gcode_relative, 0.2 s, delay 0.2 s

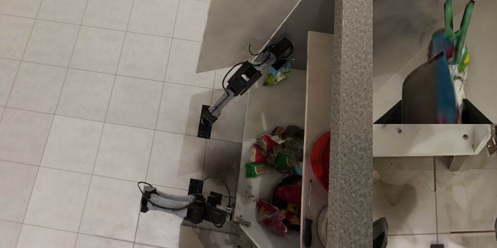R 132 -230 132, 56 0 -83, 0 -100 -1, 97. L 364 638 155, 54 30 -79, 68 -71 19, 50. Camera -85 -6 1169, -3 18 -98, 99 17 0

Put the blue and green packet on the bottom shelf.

T1 G91 G1 X0.0 Y0.0 Z0.0 A0.0 B0.0 C0.0 S98.2
T2 G91 G1 X0.0 Y0.0 Z0.0 A0.3 B0.2 C0.0 S9.0
